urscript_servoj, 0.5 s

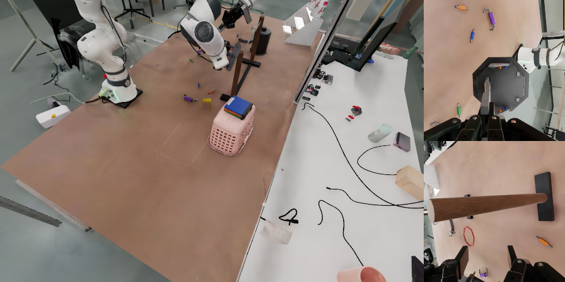R joints -1 4 12 -122 55 122 -18, 540 -265 293, 1 72 -70, -5 -70 -72, 56. L joints -13 9 -20 -123 -57 112 34, 356 85 279, -45 -68 -57, -32 -47 82, 6. Camera 861 -1149 871, -22 54 -81, 89 44 6
servoj([-0.0168, 0.0750, 0.2042, -2.1305, 0.9545, 2.1373, -0.3215]) # right
rq_move(92) # right
servoj([-0.2237, 0.1495, -0.3439, -2.1385, -0.9999, 1.9560, 0.6013]) # left
rq_move(237) # left

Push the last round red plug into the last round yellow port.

servoj([-0.0167, 0.1699, 0.1756, -1.9629, 0.6629, 2.1311, -0.1336]) # right
servoj([-0.2839, 0.2257, -0.3607, -1.9950, -0.7956, 1.9357, 0.5213]) # left
rq_move(255) # left
